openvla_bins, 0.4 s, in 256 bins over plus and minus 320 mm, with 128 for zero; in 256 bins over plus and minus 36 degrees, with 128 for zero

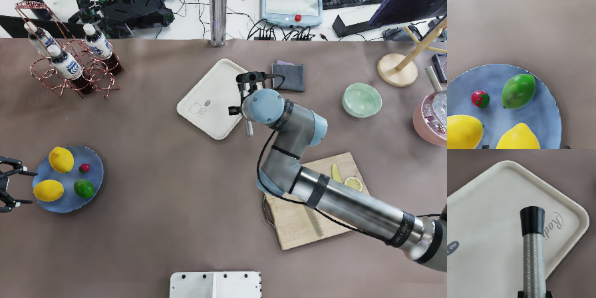R 78 -135 848, -5 -13 99, 99 -10 4, 23. L -543 111 698, 45 27 85, 8 94 -34, 75. Camera 816, 1 -35 -94

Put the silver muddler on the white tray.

119 110 127 128 130 134 1 128 128 128 128 128 128 220
